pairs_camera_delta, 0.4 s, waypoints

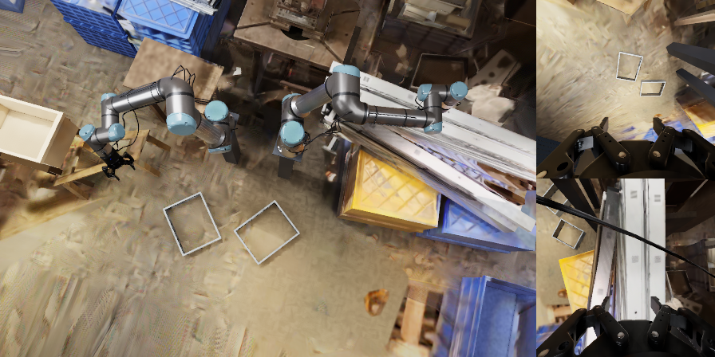R 819 -323 2076, 1 18 98, 41 -90 16, 83. L -710 -22 2083, 34 62 71, 82 -57 10, 88. Camera 3012, 0 -18 -98

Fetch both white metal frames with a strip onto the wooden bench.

R: position x=+1 y=+1 z=+2 rotation rx=+0.0 ry=-0.1 rz=-0.1 grip=-1 | L: position x=+3 y=+125 z=+97 rotation rx=+3.8 ry=-6.5 rz=-14.1
